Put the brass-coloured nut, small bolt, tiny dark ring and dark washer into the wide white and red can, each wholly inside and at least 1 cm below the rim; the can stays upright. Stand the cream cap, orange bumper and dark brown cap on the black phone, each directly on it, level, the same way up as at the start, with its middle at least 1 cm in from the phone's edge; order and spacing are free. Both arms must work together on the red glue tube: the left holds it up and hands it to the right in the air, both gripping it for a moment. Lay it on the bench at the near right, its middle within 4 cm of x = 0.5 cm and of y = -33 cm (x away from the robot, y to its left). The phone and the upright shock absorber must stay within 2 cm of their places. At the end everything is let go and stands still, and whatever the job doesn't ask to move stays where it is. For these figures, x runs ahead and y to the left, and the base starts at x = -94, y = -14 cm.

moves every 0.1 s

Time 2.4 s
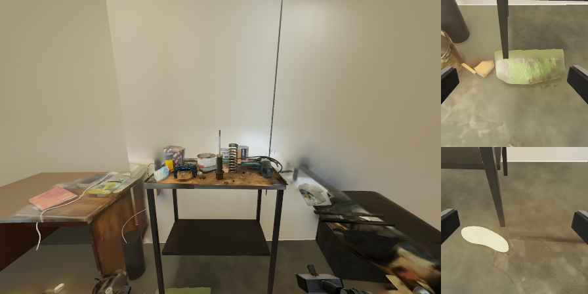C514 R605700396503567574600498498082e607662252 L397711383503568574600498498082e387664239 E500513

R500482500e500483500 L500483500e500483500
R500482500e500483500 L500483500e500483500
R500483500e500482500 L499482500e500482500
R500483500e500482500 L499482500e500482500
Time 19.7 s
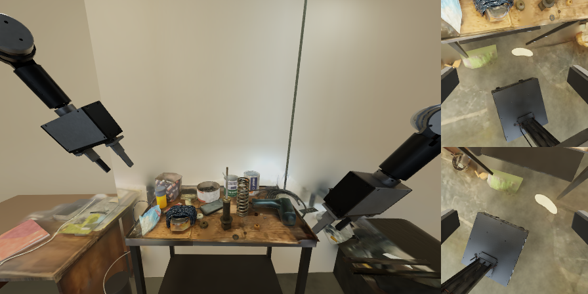C514 R569573332468591527591521535082e664500261 L429541352535589529593471477082e356485255 E500513

B519503500
B519503500
B519504500
B519504500
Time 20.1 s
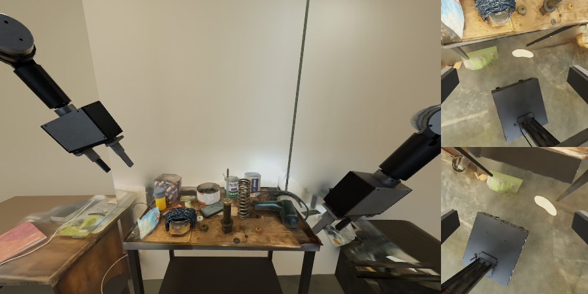C514 R566574332469591527592521534082e662500260 L427541353535589529593471476082e353485257 E500513

B519504500
B519503500
B519503500
B519503500
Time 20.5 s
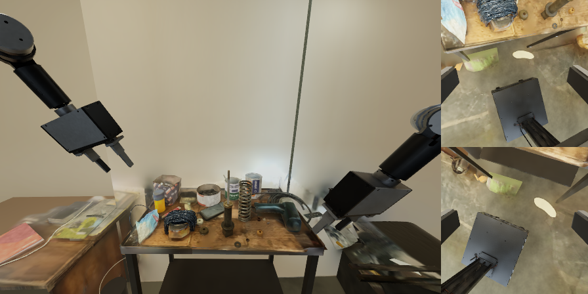C513 R569571330469591527592521534082e664497258 L430538352535589529593471475082e355483256 E500513

B519504500
B519504499
B519504500
B519504500
